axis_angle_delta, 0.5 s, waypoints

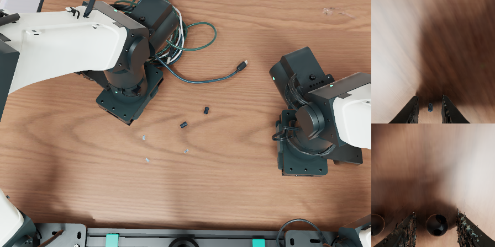R 165 -176 13, -1 0 -100, -100 -1 1, 34. L 246 95 13, -1 1 -100, 85 -53 -2, 21. Camera -8 -9 685, 32 2 -95, 3 -100 -1

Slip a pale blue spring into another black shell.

right position: -0.2 -0.2 -0.2; rotation: 0.05 0.27 -0.96 0.9; gripper: 1.8
left rotation: -0.18 0.47 0.87 0.4; gripper: 2.0
